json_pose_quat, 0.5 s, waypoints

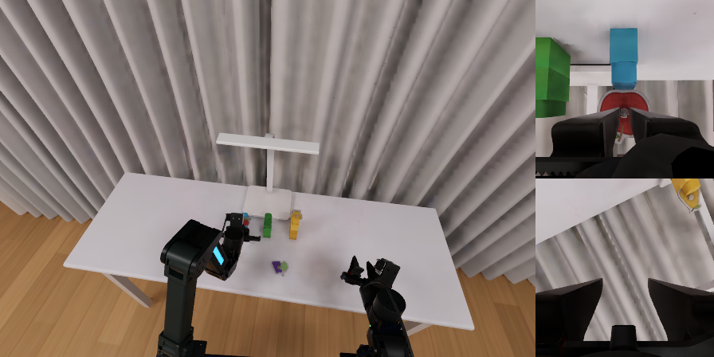R 258 -249 230, 96 2 -29, 11 90 41, 48. L 440 149 92, 90 -3 -43, 4 100 1, 10. Camera -80 12 983, 65 4 -76, 7 -100 1
{"right": {"position": [0.258, -0.249, 0.230], "rotation": [0.579, 0.170, 0.785, 0.138], "gripper": 0.048}, "left": {"position": [0.440, 0.149, 0.092], "rotation": [0.535, 0.019, 0.845, -0.007], "gripper": 0.010}}

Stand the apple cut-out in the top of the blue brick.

{"left": {"position": [0.442, 0.149, 0.098], "rotation": [0.545, 0.014, 0.838, -0.007], "gripper": 0.000}}
